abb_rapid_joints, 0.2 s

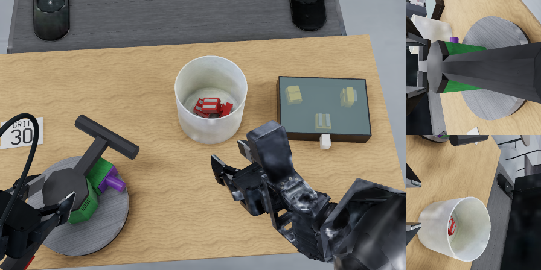R joints 6 -35 29 -126 -39 42 -19, 390 -80 152, 70 41 -59, 47 -88 -6, 45. L joints -93 75 -147 -128 -111 6 -26, 342 204 173, 62 -43 -65, 56 83 -1, 53. Camera 121 -14 895, 39 -3 -92, -7 -100 0
T_ROB_R: MoveAbsJ [5.6,-34.7,28.7,-126.2,-39.0,42.4,-18.8], vmax, fine, tool0;
T_ROB_R: g_MoveTo 44.7;
T_ROB_L: MoveAbsJ [-93.5,75.2,-147.0,-128.3,-110.8,6.4,-26.3], vmax, fine, tool0;
T_ROB_L: g_MoveTo 53.4;

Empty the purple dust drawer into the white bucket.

T_ROB_R: MoveAbsJ [3.5,-34.3,34.0,-124.8,-34.9,39.6,-15.5], vmax, fine, tool0;
T_ROB_L: MoveAbsJ [-94.6,71.3,-145.0,-127.8,-106.2,4.0,-27.6], vmax, fine, tool0;
T_ROB_L: g_MoveTo 53.7;
